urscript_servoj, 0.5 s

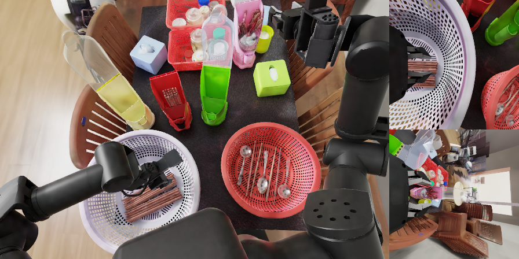R joints -31 -38 -21 -116 -86 81 -52, 543 -419 468, 89 -16 -42, -18 -98 0, 53. L joints -73 42 -98 -122 77 68 14, 294 81 106, 6 -21 -98, -98 -21 -1, 35. Camera 131 -68 937, 34 -2 -94, -32 -94 -10
servoj([-0.5391, -0.6714, -0.3604, -2.0217, -1.4930, 1.4144, -0.9085]) # right
rq_move(128) # right
servoj([-1.2707, 0.7382, -1.7017, -2.1292, 1.3442, 1.1887, 0.2438]) # left
rq_move(171) # left

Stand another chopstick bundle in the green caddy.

rq_move(129) # right
servoj([-1.2567, 0.6504, -1.7507, -2.0518, 1.3451, 1.2557, 0.2564]) # left
rq_move(108) # left
